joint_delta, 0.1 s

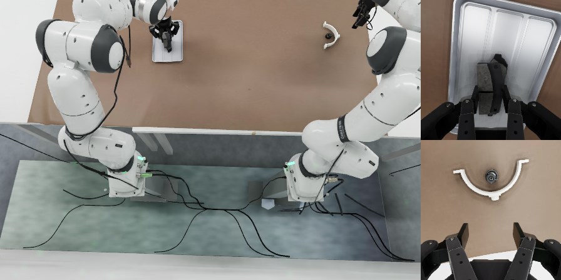R joints -35 23 19 -94 -9 117 -89, 632 -613 128, 0 0 -100, 98 -22 0, 65. L joints -14 20 -6 -113 6 133 -35, 589 252 26, 1 4 -100, 26 -97 -4, 39. Camera -230 24 1069, 29 0 -96, 3 -100 1

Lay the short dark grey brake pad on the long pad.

R500500500500500501500501 L510493493491470509535461
